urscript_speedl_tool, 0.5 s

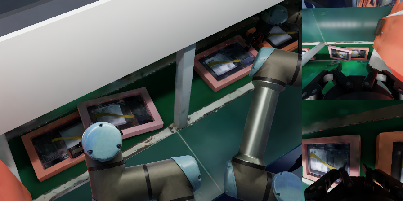R 510 1238 1169, -27 95 -16, 81 31 50, 57. L -164 836 429, -23 87 44, -87 1 -49, 88. Camera 1275, 0 83 56, 100 0 0

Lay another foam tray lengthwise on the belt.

speedl(in_tool([-0.001, -0.017, -0.048, 0.00, 0.00, 0.00]), a=5) # right
rq_move(86) # right
speedl(in_tool([0.000, 0.000, 0.000, 0.00, 0.00, 0.00]), a=5) # left
rq_move(0) # left
